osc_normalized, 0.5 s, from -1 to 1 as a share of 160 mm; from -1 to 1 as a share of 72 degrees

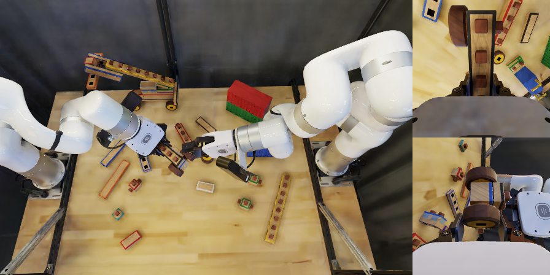R -15 -8 210, 0 92 -40, -3 40 92, 51. L 7 78 193, 0 -42 -91, 71 -64 30, 31. Camera -350 -63 988, 44 0 -90, -4 -100 -2

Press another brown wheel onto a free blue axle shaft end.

[-0.043, 0.031, -0.021, 0.000, 0.000, 0.000, 0.10, 0.000, 0.000, 0.000, 0.000, 0.000, 0.000, 0.57]
